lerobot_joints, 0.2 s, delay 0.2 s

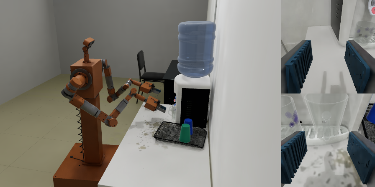R joints 138 -103 -128 -81 -24 79 43, 629 -35 99, 90 -6 -42, -7 -100 -1, 46. L joints -97 -80 128 -131 21 63 -29, 572 243 151, 93 -24 -27, -25 -97 0, 37. Torso joints 0. Base. Camera 641 -1914 922, -10 93 -34, 99 11 0
{"right_j1.pos": 138.3, "right_j2.pos": -103.1, "right_j3.pos": -128.3, "right_j4.pos": -81.0, "right_j5.pos": -23.6, "right_j6.pos": 78.8, "right_j7.pos": 43.2, "right_grip.pos": 52, "left_j1.pos": -96.9, "left_j2.pos": -80.4, "left_j3.pos": 128.5, "left_j4.pos": -130.8, "left_j5.pos": 21.2, "left_j6.pos": 62.9, "left_j7.pos": -28.6, "left_grip.pos": 42, "t1.pos": 0.0, "forward.pos": 0.0, "left.pos": 0.0, "turn_left.pos": 0.0}

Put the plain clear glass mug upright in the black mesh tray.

{"right_j1.pos": 138.8, "right_j2.pos": -102.7, "right_j3.pos": -128.3, "right_j4.pos": -78.8, "right_j5.pos": -22.8, "right_j6.pos": 76.4, "right_j7.pos": 43.7, "right_grip.pos": 40, "left_j1.pos": -96.9, "left_j2.pos": -80.4, "left_j3.pos": 128.5, "left_j4.pos": -130.8, "left_j5.pos": 21.2, "left_j6.pos": 62.9, "left_j7.pos": -28.6, "left_grip.pos": 40, "t1.pos": 0.0, "forward.pos": 0.0, "left.pos": 0.0, "turn_left.pos": 0.0}
